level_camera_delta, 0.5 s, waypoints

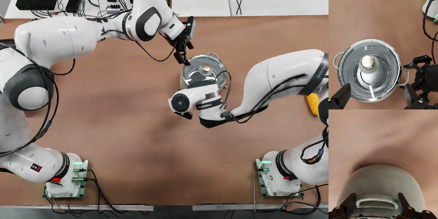R 140 941 445, 27 84 47, -90 4 44, 73. L 105 747 545, 53 83 -14, -21 -3 -98, 90. Camera 1060, -2 93 36, 100 2 0

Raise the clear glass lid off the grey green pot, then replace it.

R501493477502502503460 L541534503502504497500
